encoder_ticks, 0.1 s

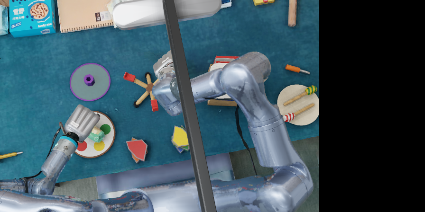R joints 113 -75 11 -96 68 57 -97, 375 -66 156, -37 -23 -90, 88 24 -42, 30, tips -10 101 119, -23 124 146, -30 85 92, -45 83 82, -60 78 70. L joints -24 -70 -2 -111 78 51 57, 293 241 63, 0 0 -100, 79 -62 0, 60, tips -1 85 127, 14 134 146, 19 66 66, 34 65 59, 50 71 53. Camera -5 43 1221, 28 -4 -96, -15 -99 0
3336,1195,2172,959,2827,2700,948,30,-10,101,119,-23,124,146,-30,85,92,-45,83,82,-60,78,70,1778,1253,2023,785,2930,2629,2692,60,-1,85,127,14,134,146,19,66,66,34,65,59,50,71,53

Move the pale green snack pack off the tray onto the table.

3336,1196,2172,959,2827,2700,948,37,-10,102,119,-23,124,146,-30,85,92,-45,83,82,-60,78,70,1781,1237,2026,801,2937,2633,2691,67,-1,85,126,15,133,146,19,66,66,34,65,59,50,71,53
